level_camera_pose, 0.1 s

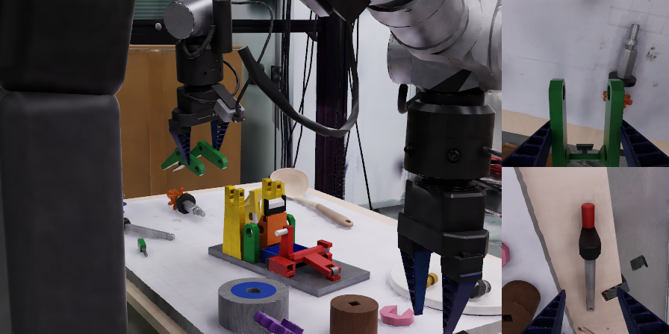R 201 325 747, 3 100 1, 33 0 -95, 56. L -96 276 1409, 3 99 15, -78 12 -61, 64. Camera 385, 0 21 98, 100 0 0
R550581437503600501533500405056 L476569602503599515422512439064

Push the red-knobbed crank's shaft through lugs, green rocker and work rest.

R550582437502600500532499405056 L475568600504599514430513430024
